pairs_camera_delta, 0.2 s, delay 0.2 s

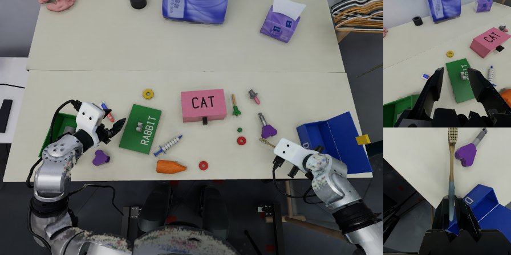R 305 88 628, 4 -1 100, 51 -86 -3, 11. L -211 -31 576, 42 -53 74, 85 51 -11, 45. Camera 691, 3 -27 -96

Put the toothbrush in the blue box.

R: position x=+56 y=-8 z=-12 rotation rx=+5.2 ry=+8.0 rz=+17.6 grip=-11 | L: rotation rx=-0.1 ry=+0.0 rz=+0.0 grip=+1
